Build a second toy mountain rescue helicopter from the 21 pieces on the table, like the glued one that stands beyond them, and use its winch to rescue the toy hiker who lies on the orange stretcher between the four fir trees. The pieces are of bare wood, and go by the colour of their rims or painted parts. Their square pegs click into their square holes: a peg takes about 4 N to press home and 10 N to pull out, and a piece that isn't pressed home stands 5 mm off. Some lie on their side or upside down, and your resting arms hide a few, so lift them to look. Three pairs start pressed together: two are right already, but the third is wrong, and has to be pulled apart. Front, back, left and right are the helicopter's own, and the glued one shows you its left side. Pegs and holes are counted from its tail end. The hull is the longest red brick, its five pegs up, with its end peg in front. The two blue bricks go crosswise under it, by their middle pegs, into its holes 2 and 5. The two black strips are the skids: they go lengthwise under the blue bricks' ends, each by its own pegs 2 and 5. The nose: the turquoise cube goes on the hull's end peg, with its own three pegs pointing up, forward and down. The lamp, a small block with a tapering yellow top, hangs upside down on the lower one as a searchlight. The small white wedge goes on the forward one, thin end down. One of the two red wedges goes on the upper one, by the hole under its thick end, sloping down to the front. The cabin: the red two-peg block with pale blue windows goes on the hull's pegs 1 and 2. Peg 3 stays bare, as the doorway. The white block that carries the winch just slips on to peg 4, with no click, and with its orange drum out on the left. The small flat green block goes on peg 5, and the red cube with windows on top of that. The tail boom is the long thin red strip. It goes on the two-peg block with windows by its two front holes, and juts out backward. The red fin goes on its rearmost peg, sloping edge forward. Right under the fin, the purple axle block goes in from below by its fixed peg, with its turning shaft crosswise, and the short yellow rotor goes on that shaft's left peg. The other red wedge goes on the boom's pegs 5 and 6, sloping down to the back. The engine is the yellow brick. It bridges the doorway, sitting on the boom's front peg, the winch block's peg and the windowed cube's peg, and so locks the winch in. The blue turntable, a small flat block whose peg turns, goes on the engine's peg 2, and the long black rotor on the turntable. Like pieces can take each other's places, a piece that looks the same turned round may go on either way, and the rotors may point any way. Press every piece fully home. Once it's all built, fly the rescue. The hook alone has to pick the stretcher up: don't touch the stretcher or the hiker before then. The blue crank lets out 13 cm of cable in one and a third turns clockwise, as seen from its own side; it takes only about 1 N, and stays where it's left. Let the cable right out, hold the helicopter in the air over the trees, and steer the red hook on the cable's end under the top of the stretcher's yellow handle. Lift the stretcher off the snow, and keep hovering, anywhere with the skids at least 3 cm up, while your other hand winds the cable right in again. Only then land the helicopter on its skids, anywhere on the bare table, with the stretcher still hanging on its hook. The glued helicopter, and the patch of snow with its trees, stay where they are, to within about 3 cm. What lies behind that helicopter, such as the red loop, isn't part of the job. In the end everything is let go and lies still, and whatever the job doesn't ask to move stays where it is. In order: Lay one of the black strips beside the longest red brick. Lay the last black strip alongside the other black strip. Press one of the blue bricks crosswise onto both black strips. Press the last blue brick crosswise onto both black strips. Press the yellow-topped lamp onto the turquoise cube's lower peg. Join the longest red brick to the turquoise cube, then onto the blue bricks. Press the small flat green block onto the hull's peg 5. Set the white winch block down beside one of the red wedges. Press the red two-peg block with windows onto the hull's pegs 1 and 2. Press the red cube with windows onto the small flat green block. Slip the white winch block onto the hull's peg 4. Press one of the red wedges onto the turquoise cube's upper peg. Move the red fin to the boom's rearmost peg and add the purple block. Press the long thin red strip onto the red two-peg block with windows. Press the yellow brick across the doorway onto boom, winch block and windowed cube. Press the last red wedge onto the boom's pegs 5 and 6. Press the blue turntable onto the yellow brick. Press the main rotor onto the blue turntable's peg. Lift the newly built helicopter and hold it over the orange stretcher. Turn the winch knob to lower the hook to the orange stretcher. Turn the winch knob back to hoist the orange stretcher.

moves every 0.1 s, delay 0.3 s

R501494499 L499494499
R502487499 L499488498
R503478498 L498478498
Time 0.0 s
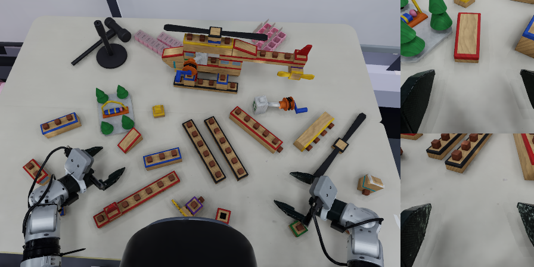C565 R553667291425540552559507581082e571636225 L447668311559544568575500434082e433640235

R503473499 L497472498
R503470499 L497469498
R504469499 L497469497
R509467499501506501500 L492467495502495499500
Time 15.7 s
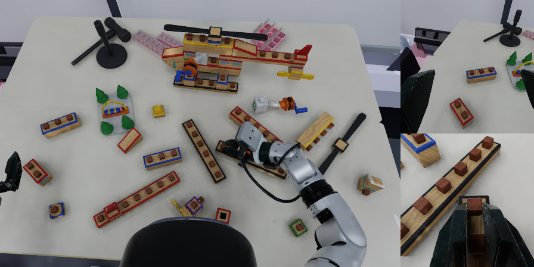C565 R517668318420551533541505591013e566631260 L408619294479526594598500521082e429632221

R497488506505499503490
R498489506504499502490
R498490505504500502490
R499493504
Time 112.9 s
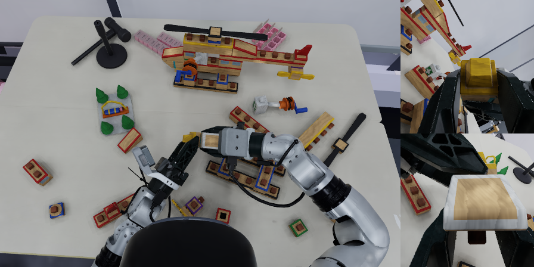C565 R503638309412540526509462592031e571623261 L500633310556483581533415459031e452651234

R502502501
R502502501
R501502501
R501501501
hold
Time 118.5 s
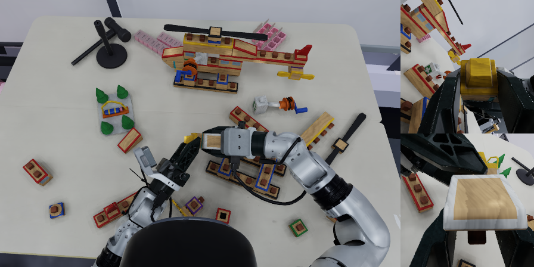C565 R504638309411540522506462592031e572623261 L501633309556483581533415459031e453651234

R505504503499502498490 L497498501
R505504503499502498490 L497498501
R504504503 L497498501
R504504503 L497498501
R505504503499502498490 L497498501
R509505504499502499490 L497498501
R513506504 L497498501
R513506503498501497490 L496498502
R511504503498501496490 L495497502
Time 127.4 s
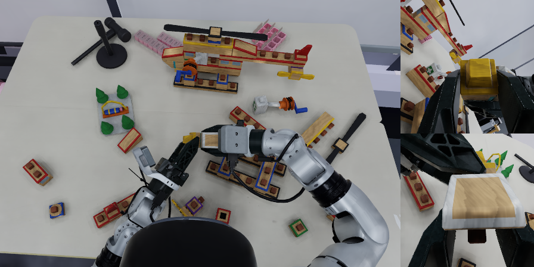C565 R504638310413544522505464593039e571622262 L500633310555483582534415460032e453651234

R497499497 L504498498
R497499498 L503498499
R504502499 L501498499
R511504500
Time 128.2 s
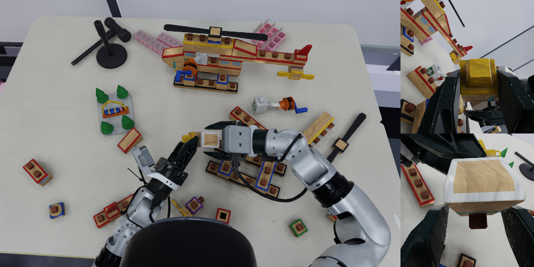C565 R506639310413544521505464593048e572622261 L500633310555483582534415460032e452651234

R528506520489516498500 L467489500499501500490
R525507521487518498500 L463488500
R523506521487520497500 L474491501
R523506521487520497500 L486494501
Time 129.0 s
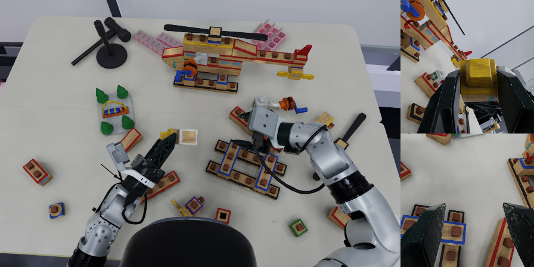C565 R524644320425554537532480593055e574619260 L489629310557484581534415459031e443647233

R516518513491513498500 L497501501
R515516511492512498500
R513515510493511498500
R512516511493511498500
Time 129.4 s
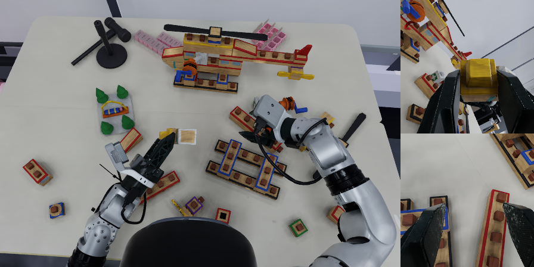C565 R531651327436562544551492586055e572619263 L488629310556483581533415459031e443647233

R511513509494509498500
R510511507495507498500
R508509506496506498500
R507508505497505498500
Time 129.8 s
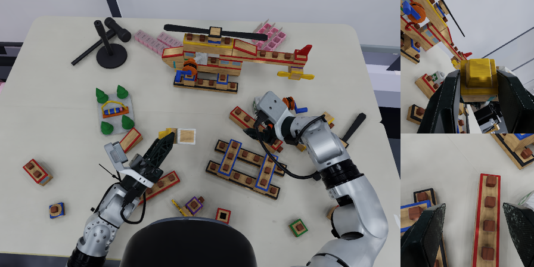C565 R534656330442567547561498579055e570620265 L488629310556483581534415459031e443647233

R506507505497505498500
R507506505497504498500
R506506505497504498500
R505505504498503498500
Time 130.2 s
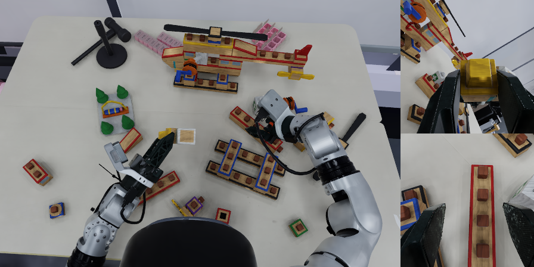C565 R537659332446570547566501575055e568620267 L488629310556484581534415460031e443647233

R503503502
R502501501
hold
hold
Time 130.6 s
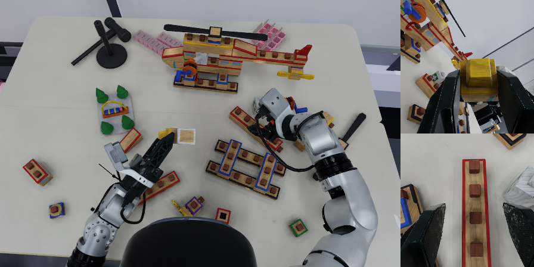C565 R538660333449572547570502572055e567620268 L488629310556484581534415460031e443647233

hold
R500507501
R499514502
R499517503
R500517501
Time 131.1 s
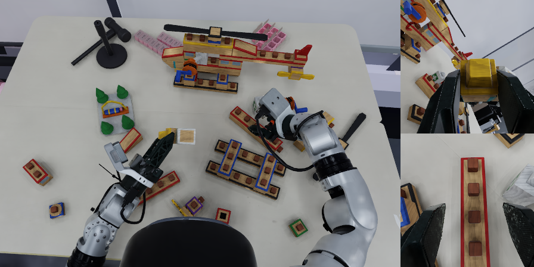C565 R539661333449572547570502572055e567620268 L488629310556484581534415460031e443647233

R501512500
R501510500
R500510500
R500511500
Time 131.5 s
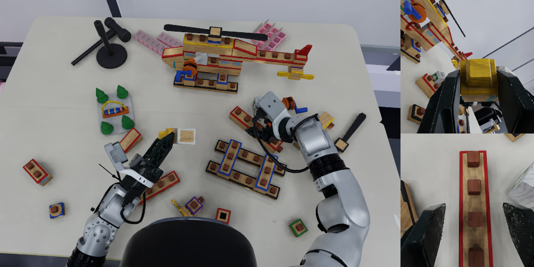C565 R538666334449572547570502572055e565622269 L488629310556484581534415460031e443647233

R500508500
R500508500
R500509499
R500508499
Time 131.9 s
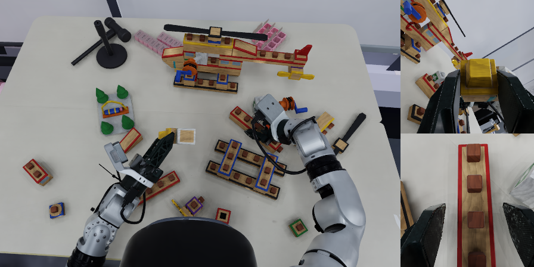C565 R538668334449572548570502572055e564624269 L488629310556484581534415460031e443647233

R500507499
R500505499
R500504499
R500503499
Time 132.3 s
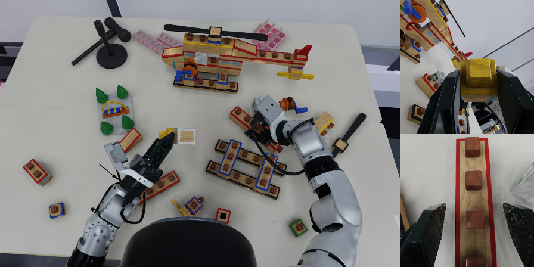C565 R538670334450572548570501571055e563624269 L488629310556484581534415460031e443647233

R500503498499500500460
R499502498499500500460
R499502498499500500460
R500502499499500500469
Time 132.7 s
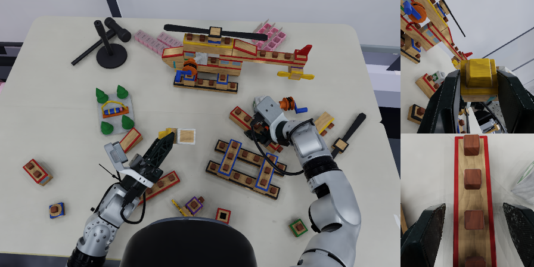C565 R538671335450572548570501571048e563625269 L488629310556484581534415460031e443647233

R500502499499500500469
R500502499500500500469
R500502499
R500502499
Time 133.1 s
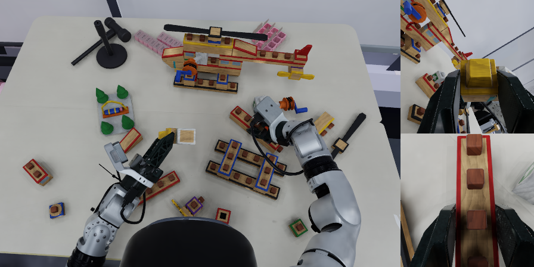C565 R538671334450572548570501571032e563625269 L488629310556484581534415460031e443647233

R500502499
R500502499
R500502499
R500502499
R500502499
R500502499
R500495499 L503498500501504499490
R500488499 L505495500502509497490
R498476498501496496490 L509491499504515495490
R495465500504492492490 L510489499506518493490
R492461500507488488490 L511489499506519493490
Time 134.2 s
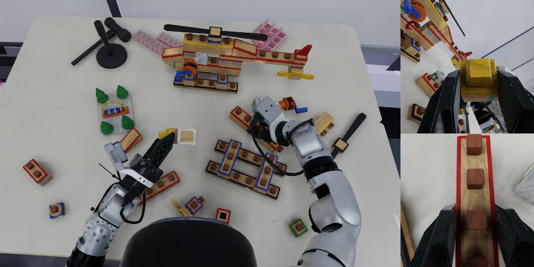C565 R538671334450573548570501571032e563624269 L488629310558483580532415459031e443647234

R491465499508486485490 L510490500506520492490
R492469498509487483490 L510490499506520492490
R492469499510487483490 L510491499505520492490
R493472499511488483490 L510490498505521493490
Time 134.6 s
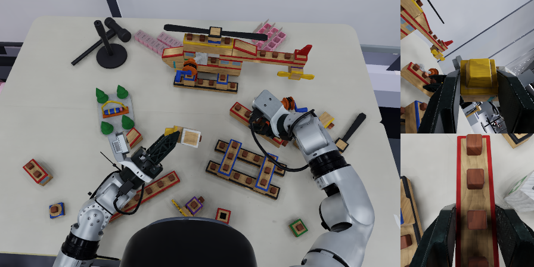C565 R537661333454576546563492577032e566619269 L492625310572474565517416448031e440645240

R494474500512489482490 L510490499505521493490e508497528
R495481500513490483490 L509490499505520493490e511497529
R496485501515490483490 L509492499506520493490
R497488502515489484490 L507493500506517495490
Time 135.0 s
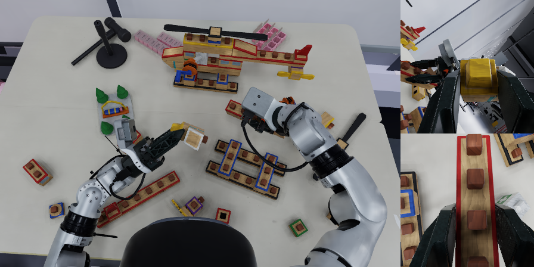C565 R535653332463580546546473584032e567614270 L496622309582463543495420440031e439643249

R496488503516489484490 L508494499505516495490
R497488504516488484490 L505497499502510497490
R496488503516488484490 L502498500501505499490
R496488504516488484490
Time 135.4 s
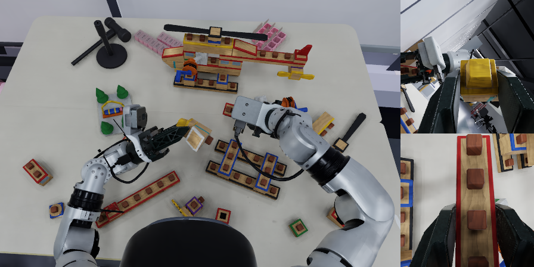C565 R533650331473580553528454584032e568611270 L499618309586454521475425438031e443641258

R496488504515487484490 L501496501
R497488504515487484490 L501496501
R496488504515487484490 L501496501
R495489503515486484490 L500497500
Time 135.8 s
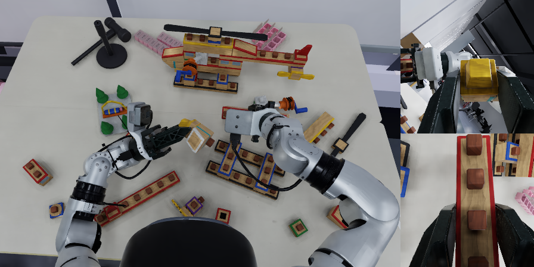C565 R532649331479577560505439579032e569610269 L500619309586452516470426440031e444639261

R495488504515486484490 L500498500
R496488504514486484490
R495489504514486484490
R496489503513486484490
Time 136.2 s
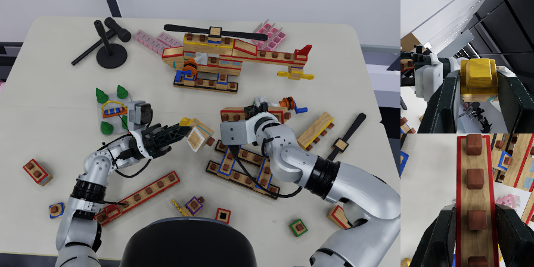C565 R531648331484572567481431569032e569608269 L500618309587452515470426440031e444639261

R496489503513486484490
R496489503513486483490
R495490502513486483490
R497491502509491489490
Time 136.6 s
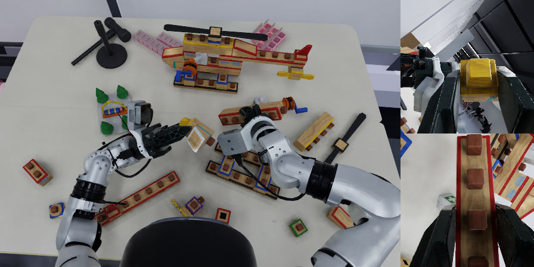C565 R530647330484567573456429555032e569606269 L500618309587452515470426439031e444639262

R498491503506496495490
R499492504503499499490
R499491505503499500490
R499491505503499500490
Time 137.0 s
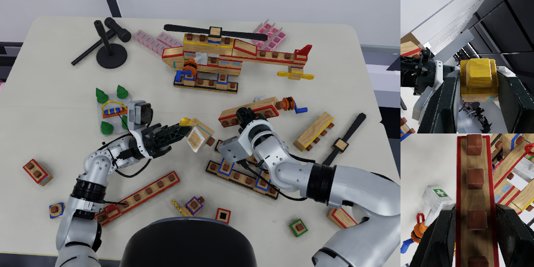C565 R529646330485562577438433542032e570604269 L500618309587452515470426439031e444639262

R499491505504500500490
R499492504503500500490
R500494503
R500497502
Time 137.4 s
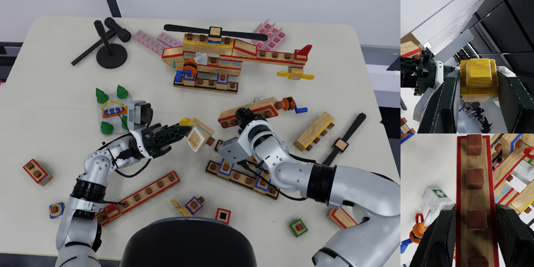C565 R528646330484562577437434541032e570604269 L500618309587452515470427439031e444639262

hold
hold
hold
R499499499503496494490
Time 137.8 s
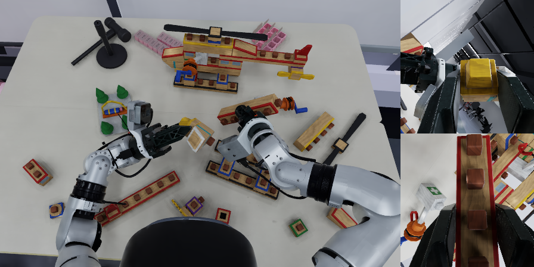C565 R528644331484560578437433539032e569604269 L500618309587452515470427439031e444639262

R498498499506491488490
R497499498508487484490
R496501497507486482490
R495501496507486482490
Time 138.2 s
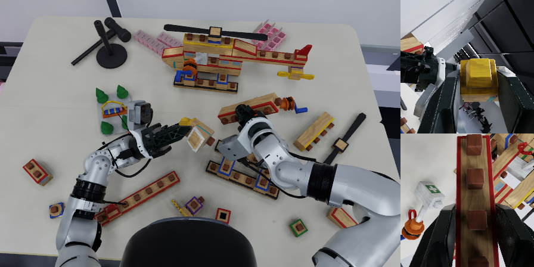C565 R528643331484559579434434536032e569604269 L500618309587452515470427439031e444639262

R495501496507486482490
R496502496507486482490
R496501496506486481490
R497501496506487481490
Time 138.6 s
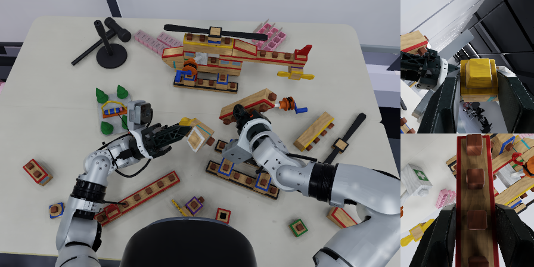C565 R527642331483555582418447519032e569601269 L500618309587452515470427439031e444639262

R497502496506487481490
R497502496506487481490
R497502496506487480490
R498502497506488480490
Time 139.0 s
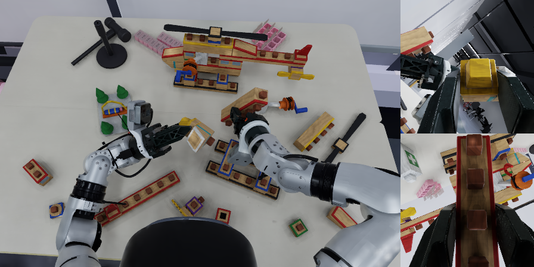C565 R525641330481551584406465500032e569599269 L500618309587452515470427439031e444639262

R498502497505488480490
R498502497505488480490
R498502497505488480490
R498503497505489480490
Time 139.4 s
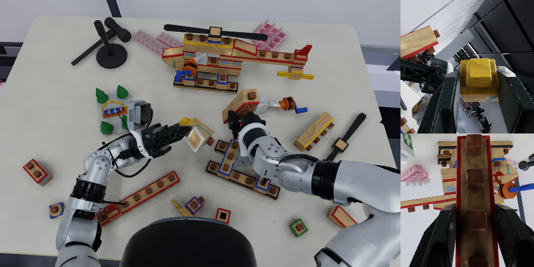C565 R524640329479549584402487483032e569597269 L500618309587452515470427439031e444639262

R498502497505489480490
R498503497505489480490
R498503497505489480490
R497507496506488480490
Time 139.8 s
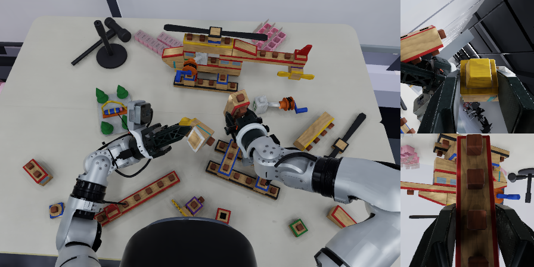C565 R522639329477548585406511468032e568594269 L500618309587452515470427439031e444639262

R496509496506488480490
R495516496506488481490
R493519495507487481490 Le504503500
R497516497505492488490 Le504503500
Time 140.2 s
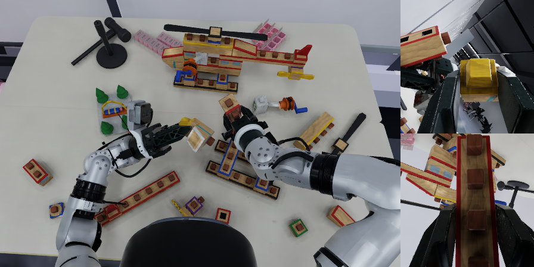C565 R521639328476547585416534457032e566592270 L500618309587452515470427439031e444639262

R499515498504492489490
R499514498504493490490 L500502500
R497515496504491490490
R499512497502494493490
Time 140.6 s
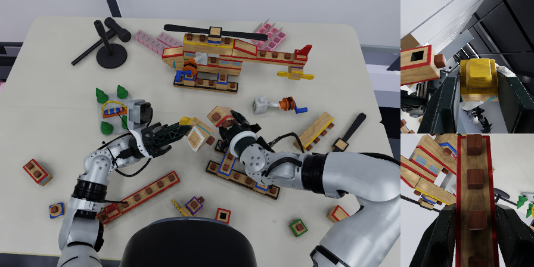C565 R518643327472546584431551449032e564593273 L500617309586452515469427439031e445640262

R500507496501496495490e493495504
R498504494500497496490e491492504
R498503492500498496490
R500504491500499496490
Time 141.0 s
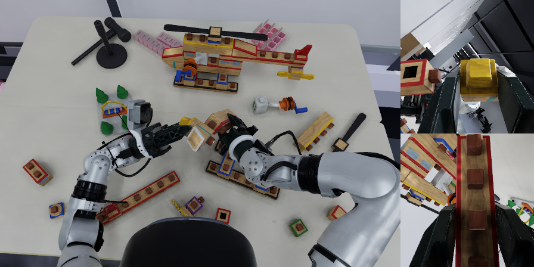C565 R517646326468545584441560446032e563594274 L500617309587452514470427439031e445640262

R499504492500498497490
R500504495
R500503497
R502503498
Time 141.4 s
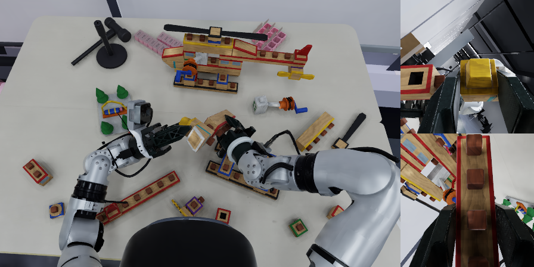C565 R515645325467544584445563445031e561592275 L500618309587452515470427439031e445640262

R502504498
R502504498
R502503499
R502503499
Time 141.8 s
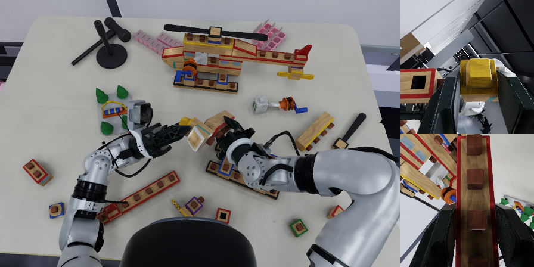C565 R515645324466544583446564445031e561592275 L500618309587452515470427439031e445640262

R501502499
hold
hold
hold
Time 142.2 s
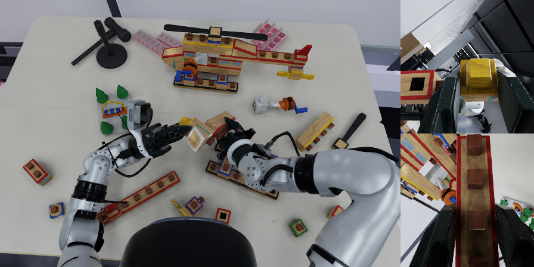C565 R515646324467544583446564445031e561592275 L500618309587452515470427439031e445640262

hold
R499497499500499499490
R497494498
R496492496500498499490
R497493496
R498494498500498499490
R498496499
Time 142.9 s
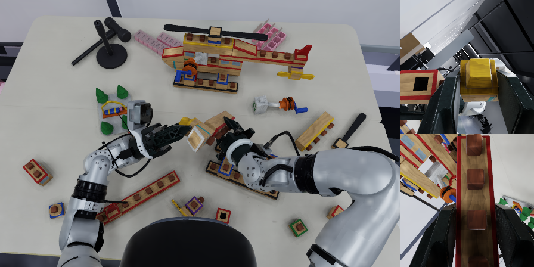C565 R515645323467544583448565444031e560591274 L500618309587452515470427439031e445640262

R499497499
Re496495501
Re496495501
R500499499
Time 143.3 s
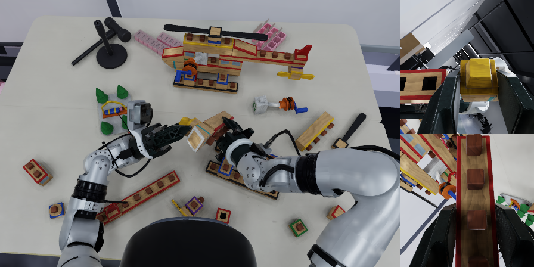C565 R514643322466545582449565443031e560589274 L500618309587452515470427439031e445640262

R501500499
R499498499
R499497499
R498497499 L500501500
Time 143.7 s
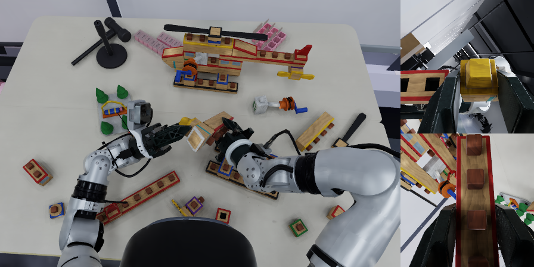C565 R514643322465545582450565443031e560588274 L500618309587452515470427439031e445640262

R498497500501500501490 L501503501500500501490
R497497500 L501504501499499502490
R496496500 L501505502
R497497500 L501504502
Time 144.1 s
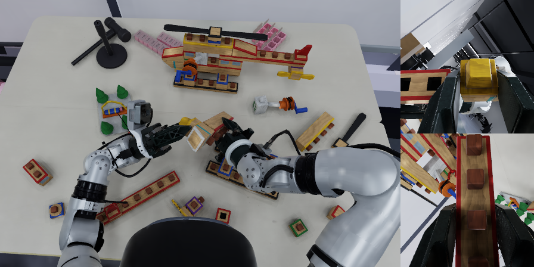C565 R514642322466545582449565443031e559587274 L500618309586452515469427439031e445640262

R498497500
R498497500
R498498500
R498497501
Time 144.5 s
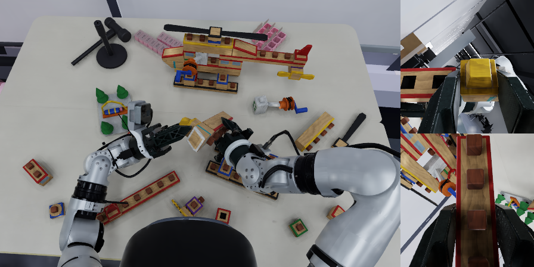C565 R513642321466545582449565443031e559587274 L500618309587453516471426440031e445640261

R498497501
R498498500
R498498500
R498498500
R499498500
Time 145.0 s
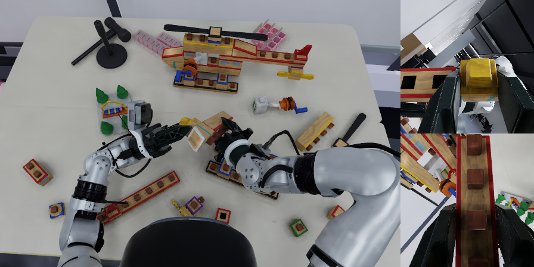C565 R513642322466545583449565444031e559587274 L500618309587453516470426439031e445640261

R499498500
hold
R498497500501499502490 L501503500500500502490
R496496499 L501505501499499503490
R494494499502498503490 L502508502498499504490
R493493499502498503490 L502511503498498505490
R493491500503497502490 L502512504497498505490
R493491500504498502490 L502513504497498506490
R492493500503497503490 L501512504497498505490
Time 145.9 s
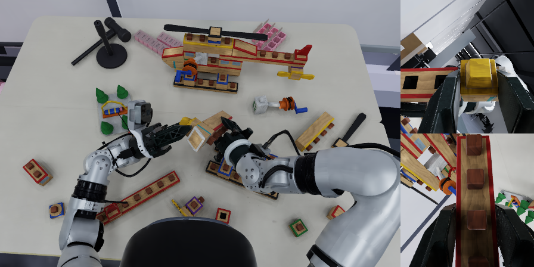C565 R513641321465544583449565444031e559587274 L500618310587453515471426439031e445640262

R491494500501496505490 L501511504497498505490
R492495498499497504490 L501511504497498505490
R494494497499500502490 L501511504497498505490
R495494499501500501490 L501511504497497505490
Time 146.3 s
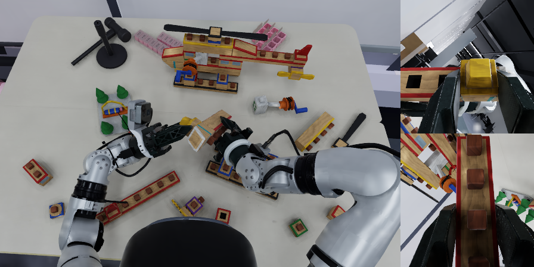C565 R512641321464543583449565444031e559587274 L500618310587454515472426439031e445640262

R494493500503498502490 L501511504497498504490
R497497501502499501490 L500504501498499501490
R501500501501500500490 L499499498499501498490
R502501501 L498498498
